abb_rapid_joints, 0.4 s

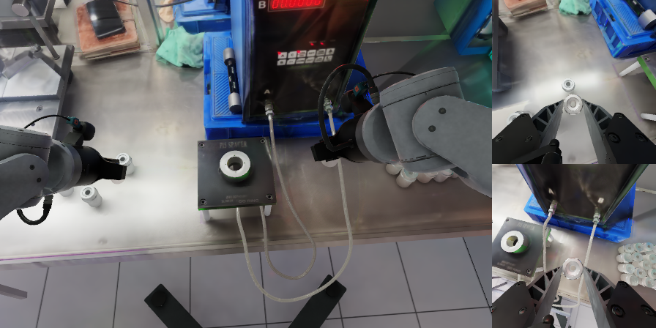R joints 15 -25 -9 -122 151 44 -63, 425 -166 184, 43 12 -89, 27 -96 0, 30. L joints 137 22 -122 -114 -122 35 26, 451 256 101, 47 -13 -87, -25 -97 1, 30. Camera 102 7 715, 49 -3 -87, -5 -100 0
T_ROB_R: MoveAbsJ [15.3,-24.5,-8.7,-122.0,151.1,44.1,-63.0], vmax, fine, tool0;
T_ROB_R: g_MoveTo 29.8;
T_ROB_L: MoveAbsJ [136.8,22.2,-122.0,-114.5,-121.8,34.6,26.2], vmax, fine, tool0;
T_ROB_L: g_MoveTo 29.8;

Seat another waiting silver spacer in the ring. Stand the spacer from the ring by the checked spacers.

T_ROB_R: MoveAbsJ [17.7,-37.7,-11.4,-117.7,155.1,38.3,-64.4], vmax, fine, tool0;
T_ROB_R: g_MoveTo 11.9;
T_ROB_L: g_MoveTo 11.6;
